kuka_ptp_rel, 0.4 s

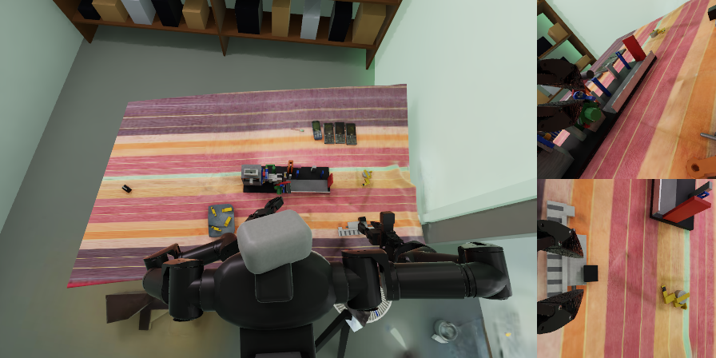R joints -9 -104 86 -124 -82 -22 -18, 204 -446 57, 51 3 -86, 3 -100 -2, 46. L joints -10 42 -69 -125 -102 12 -44, 330 -46 124, 66 -52 -55, 5 76 -65, 13. Camera 66 0 1286, 30 0 -96, -5 -100 -2

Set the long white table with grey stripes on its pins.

R: PTP_REL {A1 -0.56, A2 3.65, A3 -1.12, A4 3.23, A5 -0.52, A6 1.60, A7 -0.11}
R: GRIP(46.8)
L: GRIP(12.3)
